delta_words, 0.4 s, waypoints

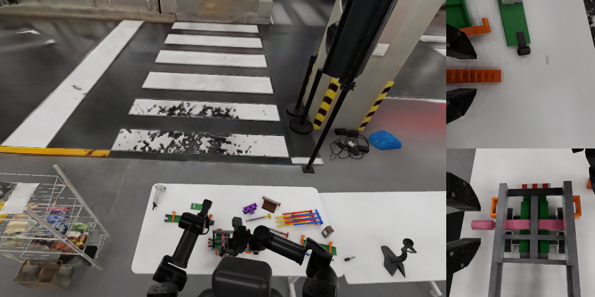R 61 1296 438, -27 96 0, 96 27 -1, 38. L -53 1373 668, 16 86 48, 95 1 -32, 42. Camera 1398, 2 72 69, 100 -3 0

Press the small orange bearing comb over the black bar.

R right 0 open 1 L right 3 down 5 away 1 tipaway 0
